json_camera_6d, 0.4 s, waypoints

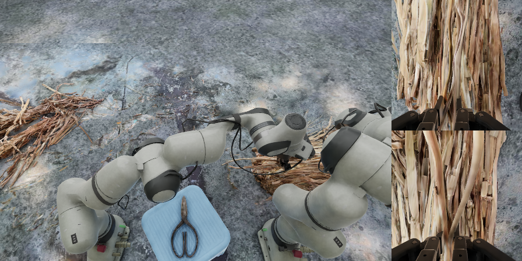R 664 132 1100, -9 55 83, 15 83 -54, 16. L 380 143 1055, 17 51 84, 16 83 -53, 21. Camera 1161, -2 -54 -84
{"right": {"position": [0.664, 0.132, 1.100], "rotation": [0.985, -0.071, 0.157, 0.145, 0.829, -0.539], "gripper": 0.016}, "left": {"position": [0.380, 0.143, 1.055], "rotation": [0.972, -0.228, -0.063, 0.161, 0.832, -0.532], "gripper": 0.021}}

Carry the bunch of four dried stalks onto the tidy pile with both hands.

{"right": {"position": [0.669, 0.136, 1.108], "rotation": [0.985, -0.078, 0.154, 0.150, 0.832, -0.535], "gripper": 0.000}, "left": {"position": [0.385, 0.147, 1.055], "rotation": [0.971, -0.228, -0.073, 0.156, 0.832, -0.533], "gripper": 0.000}}
